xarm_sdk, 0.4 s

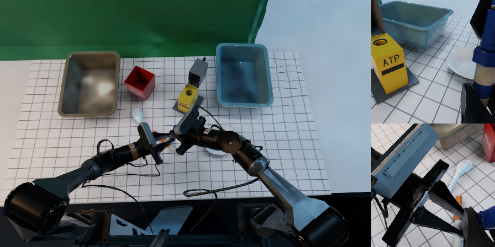R 285 -12 193, 36 72 -59, 81 -56 -18, 15. L 278 8 132, 39 -88 -29, -91 -41 0, 16. Camera 73 -32 878, 33 -2 -94, -3 -100 1
right.set_servo_cartesian([285.3, -11.6, 193.1, -163.0, -51.9, 42.0])
right.set_gripper_position(132)
left.set_servo_cartesian([277.8, 7.7, 131.8, 179.4, -73.2, -65.5])
left.set_gripper_position(133)

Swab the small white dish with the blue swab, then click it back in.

right.set_servo_cartesian([282.9, -12.6, 201.5, -163.1, -50.5, 43.0])
right.set_gripper_position(0)
left.set_servo_cartesian([275.1, 2.3, 139.0, 180.6, -74.8, -67.7])
left.set_gripper_position(0)
